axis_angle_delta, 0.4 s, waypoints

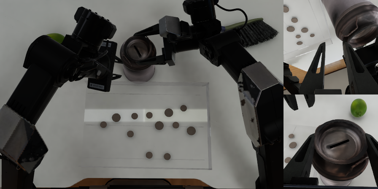R 409 16 154, -9 96 -25, 99 10 1, 70. L 345 67 181, 22 -40 -89, 94 -18 31, 29. Camera 103 1 876, 25 1 -97, 0 -100 -1

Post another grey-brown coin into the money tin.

right position: 0.0 0.0 0.0; gripper: 5.9
left position: -3.4 -3.4 -3.2; rotation: 0.69 -0.34 -0.64 26.4; gripper: 3.0
